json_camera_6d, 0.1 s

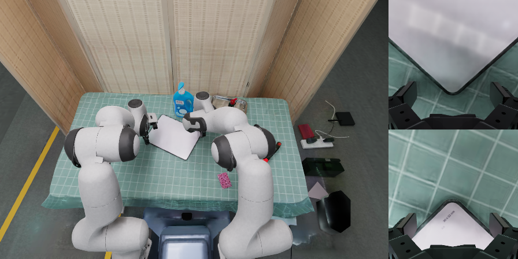R 33 6 1362, -3 53 85, 31 81 -50, 85. L -291 47 1329, -2 53 85, 31 81 -50, 85. Camera 1189, 2 -53 -85
{"right": {"position": [0.033, 0.006, 1.362], "rotation": [0.950, -0.250, 0.187, 0.311, 0.808, -0.501], "gripper": 0.085}, "left": {"position": [-0.291, 0.047, 1.329], "rotation": [0.949, -0.254, 0.185, 0.313, 0.809, -0.498], "gripper": 0.085}}

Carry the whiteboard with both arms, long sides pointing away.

{"right": {"position": [0.033, 0.007, 1.365], "rotation": [0.949, -0.254, 0.185, 0.313, 0.808, -0.499], "gripper": 0.085}, "left": {"position": [-0.291, 0.047, 1.330], "rotation": [0.950, -0.252, 0.184, 0.311, 0.810, -0.497], "gripper": 0.085}}
